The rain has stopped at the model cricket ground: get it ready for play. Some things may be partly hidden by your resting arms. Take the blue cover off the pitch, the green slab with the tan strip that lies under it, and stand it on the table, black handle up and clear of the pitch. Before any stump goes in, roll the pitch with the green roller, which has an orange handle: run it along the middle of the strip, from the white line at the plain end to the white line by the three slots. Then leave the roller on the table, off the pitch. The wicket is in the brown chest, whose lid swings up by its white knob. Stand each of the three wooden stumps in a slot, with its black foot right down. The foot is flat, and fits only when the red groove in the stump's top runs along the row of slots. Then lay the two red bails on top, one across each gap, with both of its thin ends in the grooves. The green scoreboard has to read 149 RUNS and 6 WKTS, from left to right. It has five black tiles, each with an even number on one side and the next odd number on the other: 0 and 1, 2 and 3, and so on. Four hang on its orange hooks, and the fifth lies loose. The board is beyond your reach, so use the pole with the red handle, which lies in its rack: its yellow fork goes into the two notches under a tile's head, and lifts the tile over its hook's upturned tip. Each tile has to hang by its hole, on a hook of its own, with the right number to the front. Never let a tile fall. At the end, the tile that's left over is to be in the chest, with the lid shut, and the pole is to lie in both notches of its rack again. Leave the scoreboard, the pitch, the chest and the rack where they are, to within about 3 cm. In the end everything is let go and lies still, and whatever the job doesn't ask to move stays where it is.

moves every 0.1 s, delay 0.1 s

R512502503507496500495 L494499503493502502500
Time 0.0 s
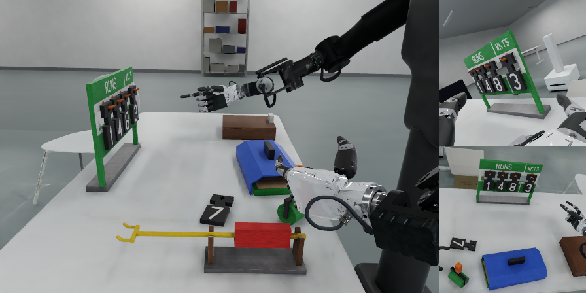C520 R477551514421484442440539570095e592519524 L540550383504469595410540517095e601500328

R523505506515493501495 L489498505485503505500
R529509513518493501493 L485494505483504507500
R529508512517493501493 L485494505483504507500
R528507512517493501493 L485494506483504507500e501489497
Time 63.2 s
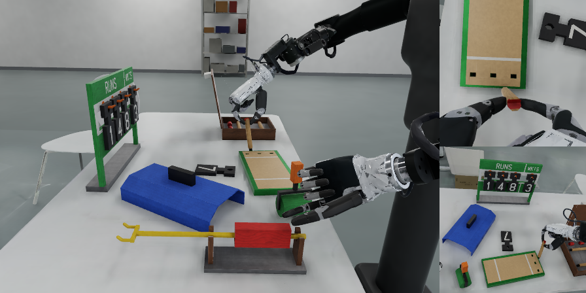C520 R522566477505593463401500486012e592502540 L530569363416550478501542591066e605486324

hold
hold
hold
R502496501500502502500
R503493503500503504500
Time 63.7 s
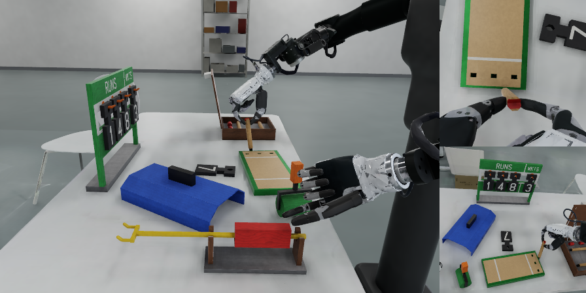C520 R523565477503593463401498487012e593502541 L530569363416550478501542591066e605486324

R503493500501504506500
R503495497501505507500
R503498491500504506500
R501502490500502503500
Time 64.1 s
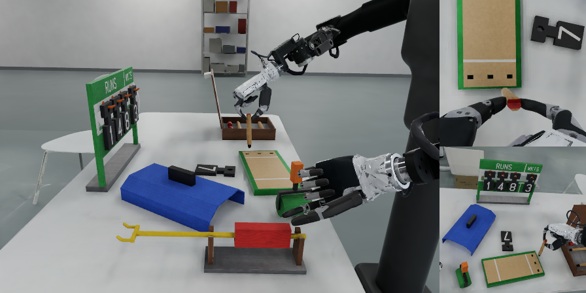C520 R523562476492593464401488493012e594503541 L530569363416550478501542591066e605486324

R501502492
R499501494500501501500
R498501494500502502500
R499501493500501502500
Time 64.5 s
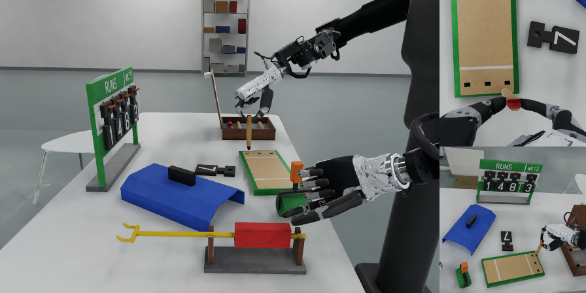C520 R523563473489592463401486495012e593505540 L530569363416550478501542591066e605486324

R500502493500501502500e494497496
R499503493500502502500
R498499496
R497497499
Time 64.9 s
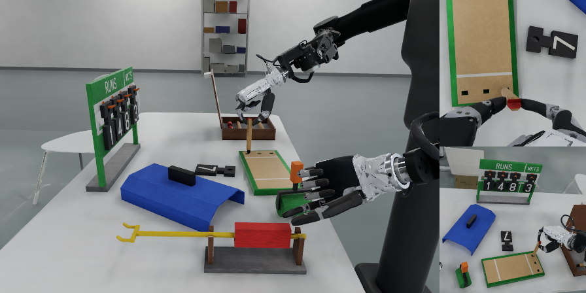C520 R523564470487592462401484496011e591502538 L530569363416550478501542591066e605486324

R497497501e503506500
R498497501e509516502
R499499501e512521503
Re512521503
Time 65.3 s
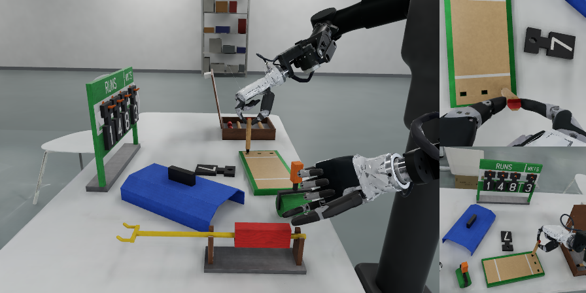C520 R522563470486592463401484496011e588498537 L530569363416550478501542591066e605486324

Re512521503
Re512521503
Re512521503
Re512521503
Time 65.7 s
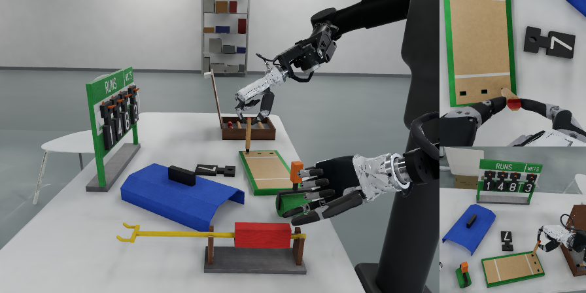C520 R522564471486592464401484496011e588498537 L530569363416550478501542591066e605486324

R500501500501499500500
R500502501501498500500
R501503500e497494499
R500505500e496494498
R499504499
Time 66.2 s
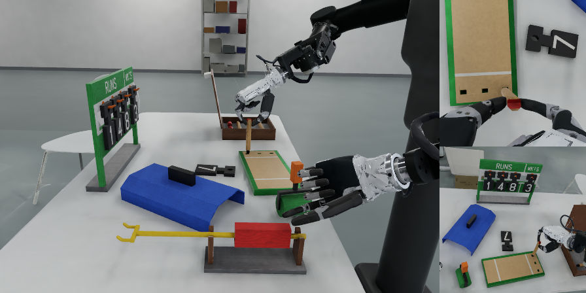C520 R522565471487592464401484495011e587497537 L530569363416550478501542591066e605486324

R500506500
R501505500
R501503500
R501502500
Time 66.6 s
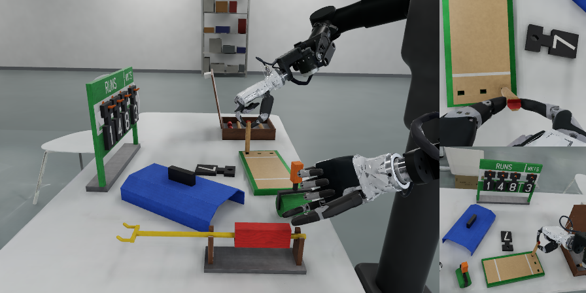C520 R522566471486592464402483495011e587497536 L530569363416550478501542591066e605486324

R501502500
R501502500
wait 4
R500503500
R500505500
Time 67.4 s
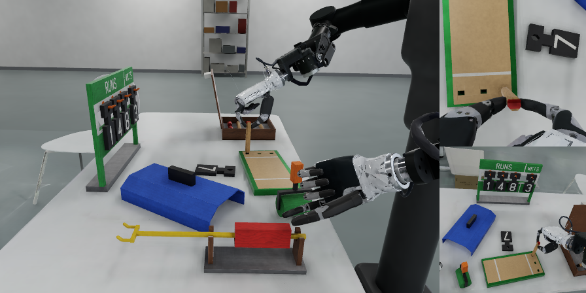C520 R522567471487592464402484495011e587497536 L530569363416550478501542591066e605486324

R500504500499500500514
R500501500499500500514
R501500500500500500505
hold
